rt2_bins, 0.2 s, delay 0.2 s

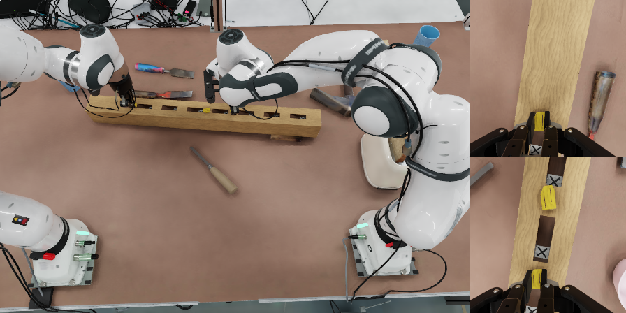R 449 -45 109, -1 -2 -100, 100 9 -1, 16. L 492 342 104, 1 0 -100, 100 6 1, 16. Camera -200 -24 1073, 43 -2 -90, -3 -100 1

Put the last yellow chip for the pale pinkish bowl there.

0 137 118 132 129 128 125 255 137 107 132 121 121 129 255
